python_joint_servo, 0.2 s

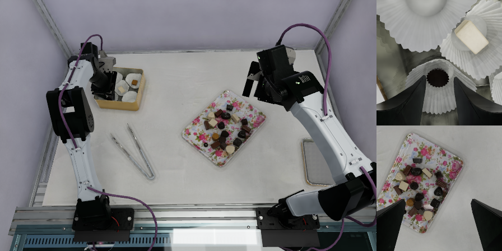R joints 22 79 86 -57 20 31, 327 -216 258, 68 -9 -72, -24 -96 -10, 87. L joints 7 134 112 -52 9 15, 487 350 31, 30 -12 -95, -16 -98 7, 36. Camera -171 0 948, 49 2 -87, 0 -100 -2
right.servo_j([0.390, 1.379, 1.493, -0.993, 0.356, 0.549])
right.gripper.move(0.087)
left.servo_j([0.126, 2.336, 1.955, -0.904, 0.163, 0.257])
left.gripper.move(0.036)

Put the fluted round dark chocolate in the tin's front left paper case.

left.servo_j([0.128, 2.271, 1.930, -0.902, 0.167, 0.258])
left.gripper.move(0.035)
